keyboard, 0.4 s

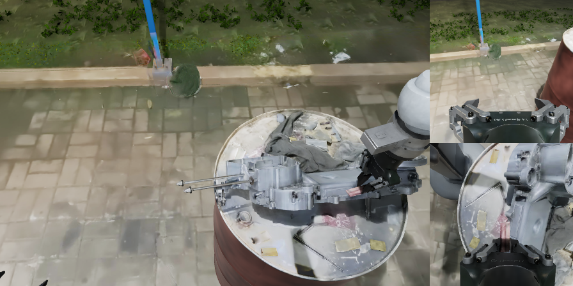R 351 641 326, 0 100 0, -27 0 96, 17. L -413 695 143, 16 59 79, 98 -2 -19, 102. Camera 834, 0 81 58, 100 0 0

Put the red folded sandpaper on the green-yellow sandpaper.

R> d11 f19 s40 e1 x17
